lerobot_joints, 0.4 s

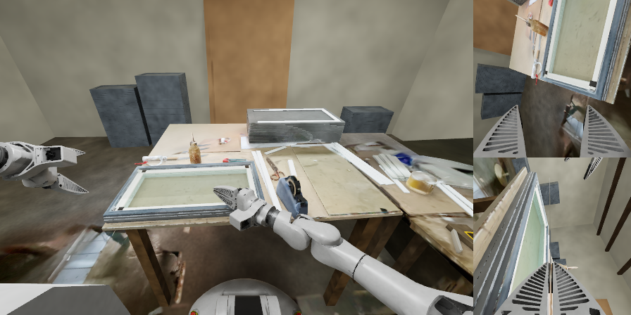R joints -73 -27 -40 -88 -58 17 -4, 337 113 90, 64 77 -8, 13 -1 99, 4. L joints 123 60 -49 -120 15 20 -58, 269 537 221, 74 7 -67, -64 -23 -73, 119. Base. Camera -234 28 573, 86 1 -51, 1 -100 -1
{"right_j1.pos": -72.8, "right_j2.pos": -27.5, "right_j3.pos": -39.9, "right_j4.pos": -87.6, "right_j5.pos": -57.8, "right_j6.pos": 16.6, "right_j7.pos": -4.1, "right_grip.pos": 4, "left_j1.pos": 122.7, "left_j2.pos": 60.1, "left_j3.pos": -49.2, "left_j4.pos": -120.2, "left_j5.pos": 15.4, "left_j6.pos": 19.8, "left_j7.pos": -58.0, "left_grip.pos": 99, "forward.pos": 0.0, "left.pos": 0.0, "turn_left.pos": 0.0}

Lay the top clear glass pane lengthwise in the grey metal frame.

{"right_j1.pos": -72.8, "right_j2.pos": -27.3, "right_j3.pos": -39.9, "right_j4.pos": -87.6, "right_j5.pos": -57.3, "right_j6.pos": 16.6, "right_j7.pos": -4.1, "right_grip.pos": 0, "left_j1.pos": 122.7, "left_j2.pos": 60.1, "left_j3.pos": -49.2, "left_j4.pos": -120.2, "left_j5.pos": 15.4, "left_j6.pos": 19.8, "left_j7.pos": -58.0, "left_grip.pos": 99, "forward.pos": 0.0, "left.pos": -0.1, "turn_left.pos": 0.0}
